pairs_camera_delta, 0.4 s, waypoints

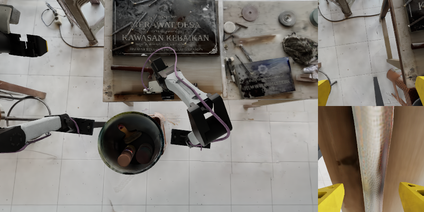R 48 -85 804, 7 11 99, -3 -99 11, 59. L -441 -211 508, 3 -35 94, 99 13 1, 94. Camera 817, 4 -11 -99

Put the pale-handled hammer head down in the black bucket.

R: position x=-1 y=-1 z=+12 rotation rx=-0.3 ry=+0.0 rz=-0.1 grip=+1 | L: grip=+1
